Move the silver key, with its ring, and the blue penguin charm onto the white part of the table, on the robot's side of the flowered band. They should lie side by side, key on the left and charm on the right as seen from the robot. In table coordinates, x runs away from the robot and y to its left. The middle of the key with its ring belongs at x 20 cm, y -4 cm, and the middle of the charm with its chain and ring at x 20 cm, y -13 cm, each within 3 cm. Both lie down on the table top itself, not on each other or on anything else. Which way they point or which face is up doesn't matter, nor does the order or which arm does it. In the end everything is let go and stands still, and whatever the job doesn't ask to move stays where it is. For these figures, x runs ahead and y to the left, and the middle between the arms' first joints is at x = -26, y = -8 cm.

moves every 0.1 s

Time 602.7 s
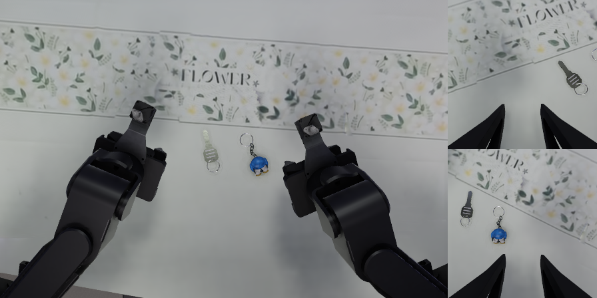C585 R531672262482590539592502539040e600653201 L471677268518589541592499461041e408649193

hold
hold
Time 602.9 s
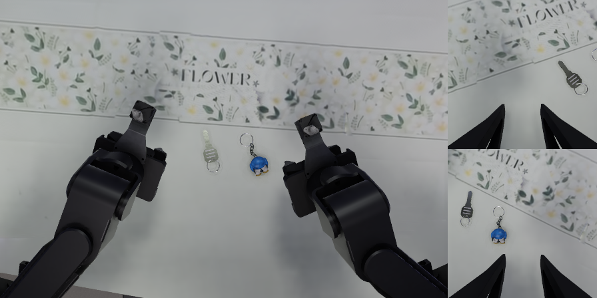C585 R531672262482590539592502539040e600653201 L471677268518589541592499461041e408649193

hold
hold
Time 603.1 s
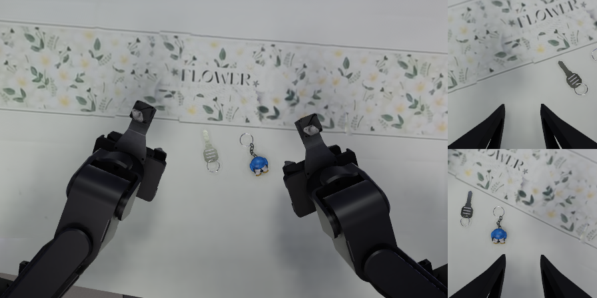C585 R531672262482590539592502539040e600653201 L471677268518589541592499461041e408649193

hold
hold
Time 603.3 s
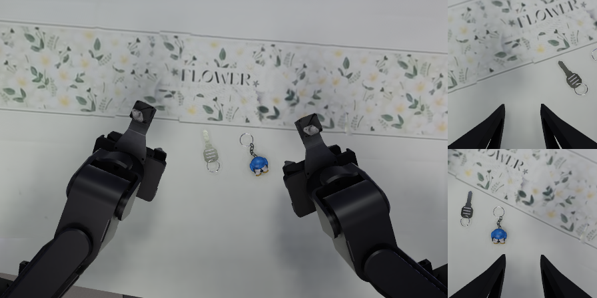C585 R531672262482590539592502539040e600653201 L471677268518589541592499461041e408649193

done
